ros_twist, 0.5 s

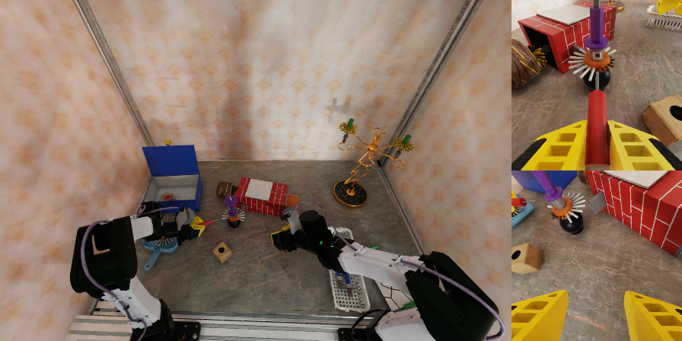R 294 -39 105, 51 63 -59, 61 -75 -27, 48. L 327 253 85, 39 -84 -38, -90 -43 0, 15. Camera -86 24 823, 69 3 -72, 4 -100 -1

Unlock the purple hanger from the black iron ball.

right_twist: {linear: {x: 0.028, y: 0.101, z: 0.004}, angular: {x: 0.12, y: -0.40, z: 0.18}}
right_gripper: {position: 0.055}
left_twist: {linear: {x: 0.000, y: 0.000, z: 0.000}, angular: {x: 0.00, y: 0.00, z: 0.00}}
left_gripper: {position: 0.000}
